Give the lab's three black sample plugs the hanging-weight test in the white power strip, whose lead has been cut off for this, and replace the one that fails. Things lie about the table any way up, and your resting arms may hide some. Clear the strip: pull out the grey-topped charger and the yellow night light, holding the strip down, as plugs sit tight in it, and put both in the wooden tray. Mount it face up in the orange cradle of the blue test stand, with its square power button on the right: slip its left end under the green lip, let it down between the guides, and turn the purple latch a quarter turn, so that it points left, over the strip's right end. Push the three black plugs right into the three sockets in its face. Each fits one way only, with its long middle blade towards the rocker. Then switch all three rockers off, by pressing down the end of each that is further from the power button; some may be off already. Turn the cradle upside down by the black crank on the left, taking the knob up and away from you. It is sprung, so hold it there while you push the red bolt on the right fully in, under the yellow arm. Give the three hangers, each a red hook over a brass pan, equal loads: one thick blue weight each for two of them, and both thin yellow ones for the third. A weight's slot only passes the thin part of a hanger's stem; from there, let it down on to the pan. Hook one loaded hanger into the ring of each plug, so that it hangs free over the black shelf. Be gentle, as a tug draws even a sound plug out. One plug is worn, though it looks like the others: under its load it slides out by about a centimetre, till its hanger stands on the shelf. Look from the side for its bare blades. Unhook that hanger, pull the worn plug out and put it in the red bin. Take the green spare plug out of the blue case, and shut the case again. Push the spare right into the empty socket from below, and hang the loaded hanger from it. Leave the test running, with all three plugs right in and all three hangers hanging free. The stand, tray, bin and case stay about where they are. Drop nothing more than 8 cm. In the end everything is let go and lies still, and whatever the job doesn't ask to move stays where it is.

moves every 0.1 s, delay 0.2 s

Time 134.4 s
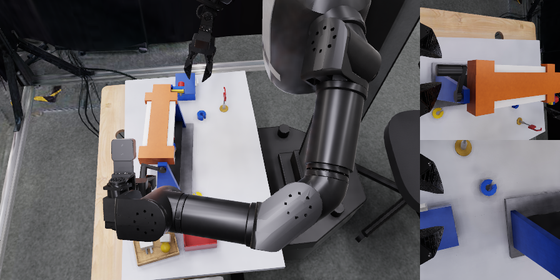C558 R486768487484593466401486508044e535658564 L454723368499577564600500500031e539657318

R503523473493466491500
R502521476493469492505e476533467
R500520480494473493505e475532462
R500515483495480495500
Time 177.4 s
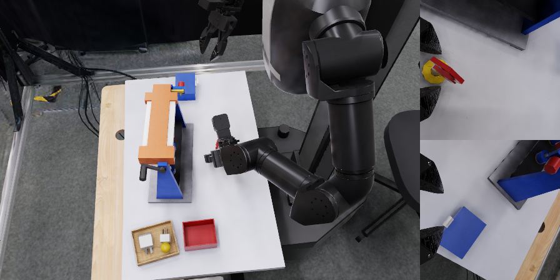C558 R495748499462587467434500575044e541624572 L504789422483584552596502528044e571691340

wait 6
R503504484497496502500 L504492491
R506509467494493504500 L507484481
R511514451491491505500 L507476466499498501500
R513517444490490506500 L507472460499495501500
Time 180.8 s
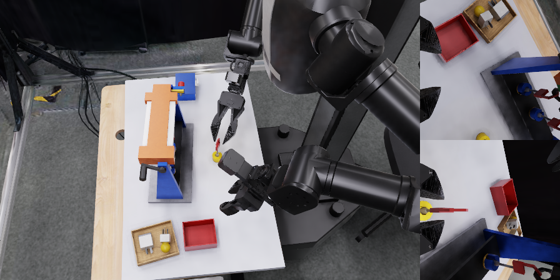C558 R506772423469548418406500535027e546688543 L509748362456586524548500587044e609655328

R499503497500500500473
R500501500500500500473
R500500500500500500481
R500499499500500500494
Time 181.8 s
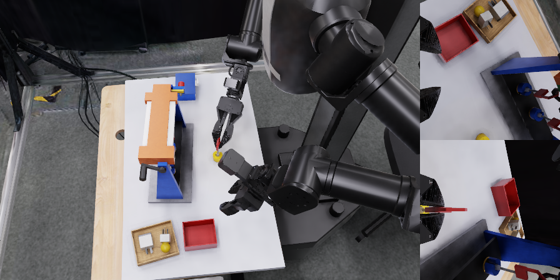C558 R506773420470549418406500534007e546690540 L509748362456586524548500587044e609655328

R497486500
R497493499
R498499500
R498499500
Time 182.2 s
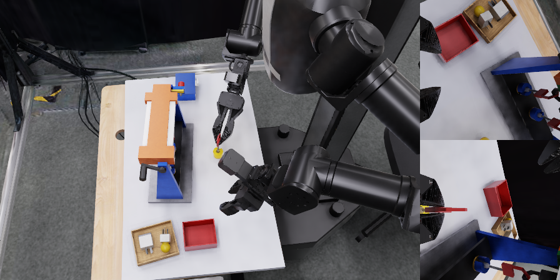C558 R506767420470549418406500534007e545688543 L509748362456586524548500587044e609655328

R498498500
R498498500
R498498500
R498499500
R498499500
R498499500
R498499500
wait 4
R491499499502510498493 L502500480
R482498497504520497493 L504500460
R479494492504527496493 L506502454
R476493490504531495493 L506502465
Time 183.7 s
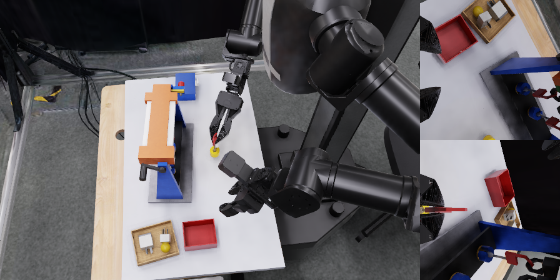C558 R500767421459552426412499548007e548690540 L510747356456586526550499587044e610652328

R476491489503533496493 L503501482
R476490488502533497493 L502501492
R481489487501533499493 L501501498
R483488487500534501493e533516431
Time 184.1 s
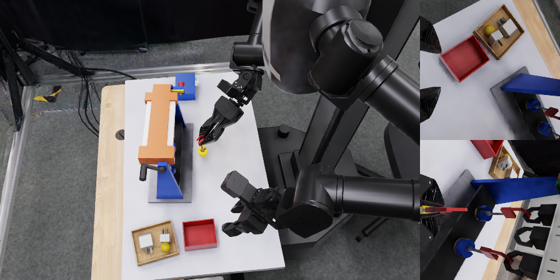C558 R490765418435558451439498579007e555697528 L511747348456586524549500587044e612649328

R488484483497533505493e529510427
R490481481496532508493
R487490485498520506493
R482498488499510503493
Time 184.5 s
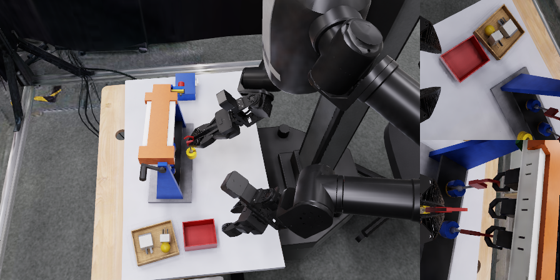C558 R481758414416553487484499599007e565703503 L511748348456586524549500587044e612649328

R478501499501504502493e474503491
R482499497
R491499498
R498501499
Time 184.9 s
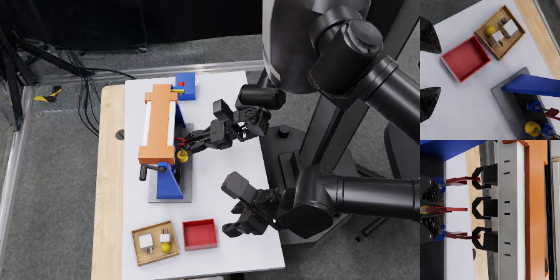C558 R473756411413549499499500600007e561703490 L511748347456586524548500587044e612649328

hold
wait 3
R493500500
R487500500
R488500501
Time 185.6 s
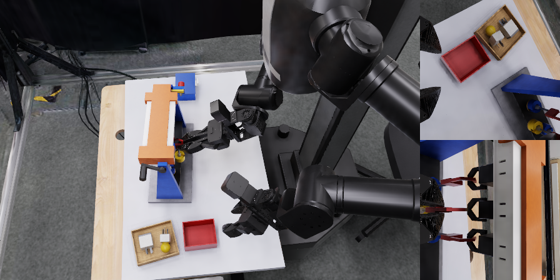C558 R472756411413549499498499600007e559703490 L511748347456586524548500587044e612649328

R490500499e480501502
R491502499e477501503
R488500500
R494500500
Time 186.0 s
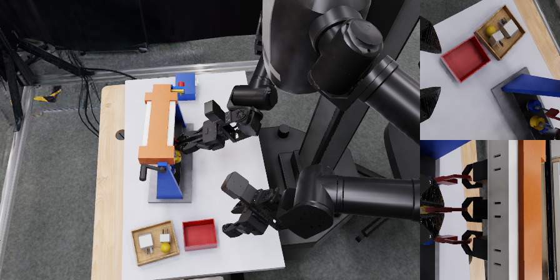C558 R468757411413549499498500600007e555704490 L511748347456586524548500587044e612649328

R497502500
R495503499e486499500
R494504499e484499500
R495502500
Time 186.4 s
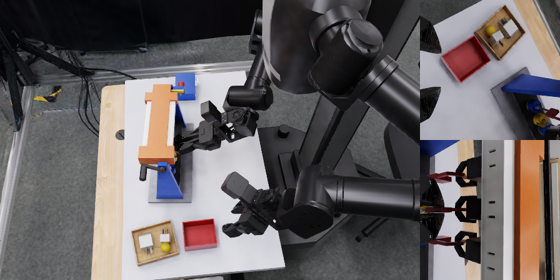C558 R466758410413549499498500600007e551704491 L511748347456586524548500587044e612649328

R500504501
R501504501500501499514
R501502500500501499514e495500500
R500500499500500500512e495500500
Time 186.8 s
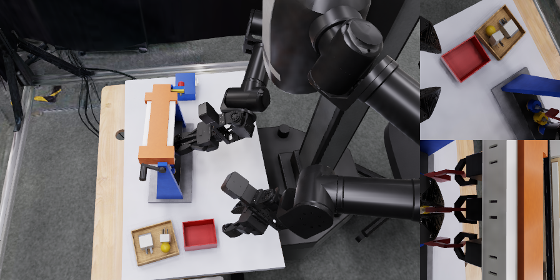C558 R464759411413549499498499600007e547704491 L511748347456586524548500587044e612649328

R500500499500500500506
R501501501
hold
hold
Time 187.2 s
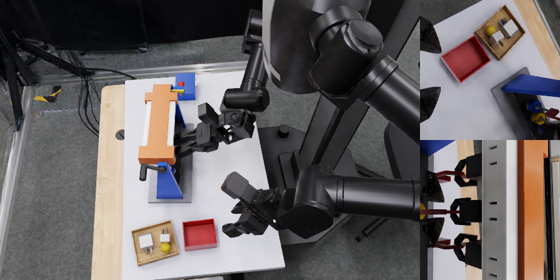C558 R464759410413549499499499600020e547703491 L511748347456586524548500587044e612649328

R501501501
R501501501
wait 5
R516497500
R531494500
R541494499500499500505
R540494500500499500505
R525497500
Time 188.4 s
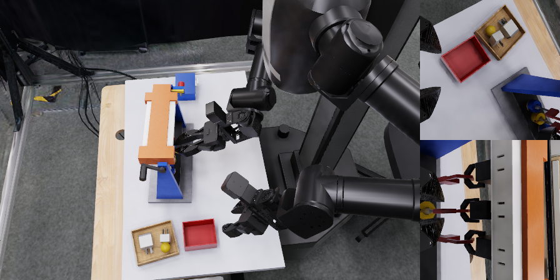C558 R472757411413549500500500600021e550704492 L511748347456586524548500587044e612649328

R509500499
hold
hold
hold
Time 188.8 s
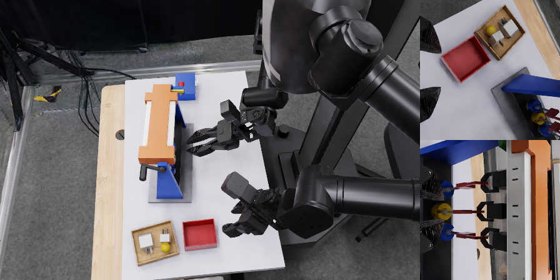C558 R480756410413550499499500600025e554704495 L511748347456586524548500587044e613650329

hold
R500498520 L492503516501496505500
R501497539 L483506531502493511500
R503499558501499499500 L478508551506491515500
R504498565501498498500 L475510557507490517500
R503497569502496497500e517481570 L475512562507489517493
R503496568502494495500e517474570 L475513561507489517493
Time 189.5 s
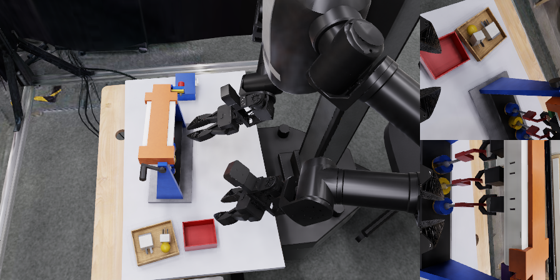C558 R480755431413550498498499600025e555701514 L501750362436574520536506593044e615659337

R504496570503492492500 L475512563507489518490
R503495570504489491500 L475513562507489518493
R502493568505485488500 L475514563508489517491
R502494568507483486500 L474514561507489517494
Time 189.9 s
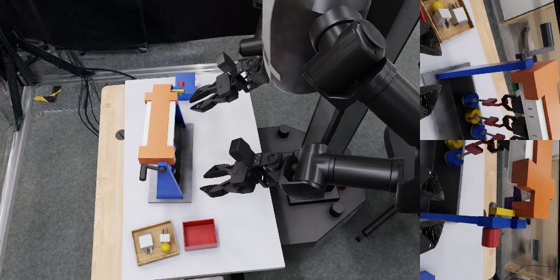C558 R482755454419557492487497599025e557690539 L491753381418556513521508597036e616673351

R503490568507480485500e472409560 L476513555506490516493
R506489567507477484500 L478513551505491514495
R514487560507477485500 L483511538504493510495e467526525
R521486552507478486500 L487508529503495507500e468521511
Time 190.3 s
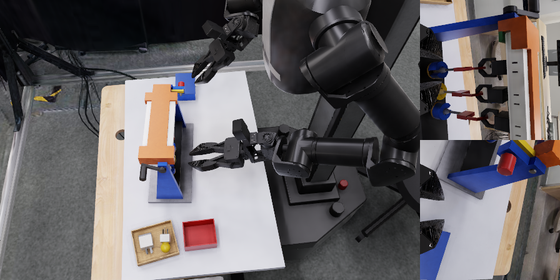C558 R485753481438575477461496592025e547659565 L481757402406533503505503600028e610689371

R523487533504483490500 L493504515501498504500
R520488520502488494500 L498502507
R515494507500494496500 Le494502490
R507499504 Le494502489
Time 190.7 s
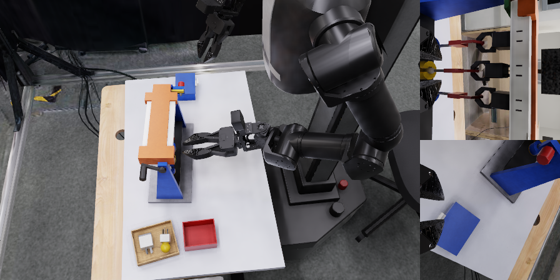C558 R493748498460586467435499576025e538626571 L477759412403524498498500600025e600696377

R503501500
R502501500
R502500499
hold
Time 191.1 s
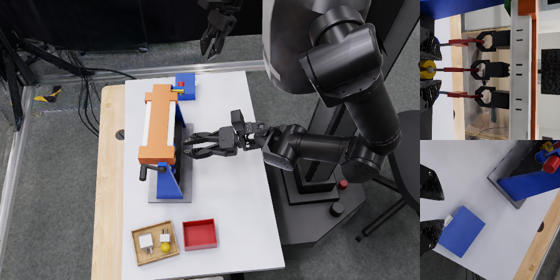C558 R495747499462586467434500575025e537622571 L476759412403524498498500600025e599696375

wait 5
L490501500
L480502500
L476501500
L478501500e478508492
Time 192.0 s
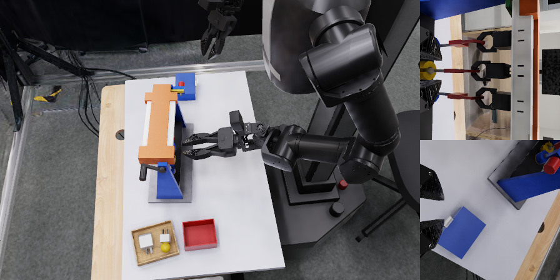C558 R495747499462587467434500575025e537622571 L473760412403524498498500600025e596697375

L479502500e477508489
L479500502
L488500502500500500475
L496500501500500500475
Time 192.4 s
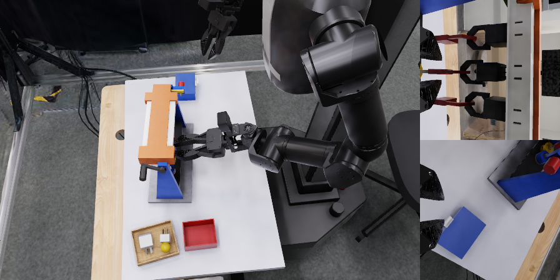C558 R495747499462587467434500575025e537622571 L466760411403524498498500600025e590700374

L500501501500500500483
L500501501500500500494
L500501501500500500494
L500501501500500500494
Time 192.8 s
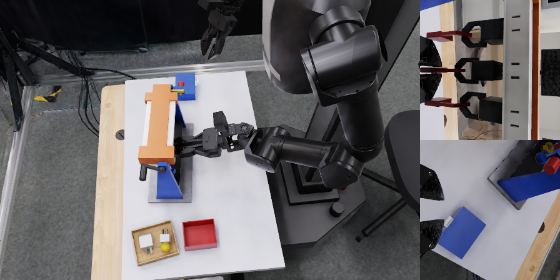C558 R495747499462587467434500575025e537622571 L464760411403524498498500600007e588700374

L501498501
L501495501
L505493501e500498486
L508491500e501497483
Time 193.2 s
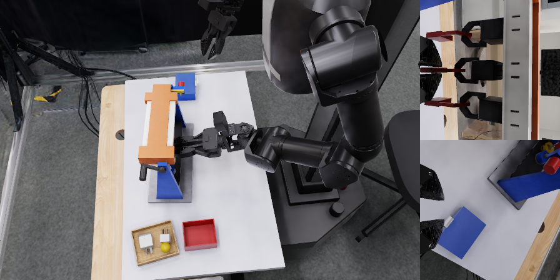C558 R495747499462587467434500575025e537622571 L464760411403524498498500600007e588700373

L512492503
L515494503
L520497502
L520497502
